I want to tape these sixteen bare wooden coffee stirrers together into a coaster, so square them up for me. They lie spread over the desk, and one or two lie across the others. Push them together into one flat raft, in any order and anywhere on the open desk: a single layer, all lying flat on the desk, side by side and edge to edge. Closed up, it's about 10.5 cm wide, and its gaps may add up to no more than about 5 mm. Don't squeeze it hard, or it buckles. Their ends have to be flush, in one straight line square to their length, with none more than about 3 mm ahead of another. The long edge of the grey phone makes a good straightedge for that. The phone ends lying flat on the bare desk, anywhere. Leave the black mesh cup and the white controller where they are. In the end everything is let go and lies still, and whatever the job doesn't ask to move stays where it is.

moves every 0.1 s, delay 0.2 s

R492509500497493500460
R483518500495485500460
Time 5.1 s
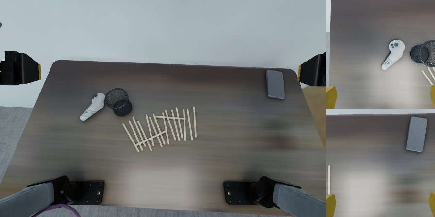C567 R593571301503587550600499496093 L416573303502589545600498499094

R473527500493481500460
R464529501494479500471
R462526503497480500480
R463524503498481500494
R464521504500482499500
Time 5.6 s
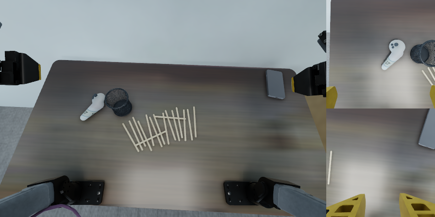C567 R584582300495592539599500514026 L416573303502589545600498499094

R464519503500483499500
R464520503500483499500
R465522503500483499500
R467523504499484498500
R467525505499484498500
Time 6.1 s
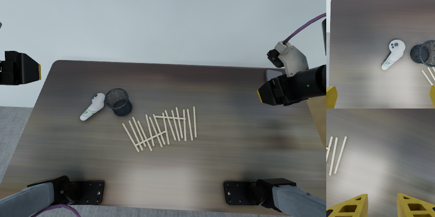C567 R570592299487594532593501536026 L416573303502589545600498499094

R466526506498483497500
R467527505498484497500
R467527505498483497500
R467528504498483496500
R468527504498484496500
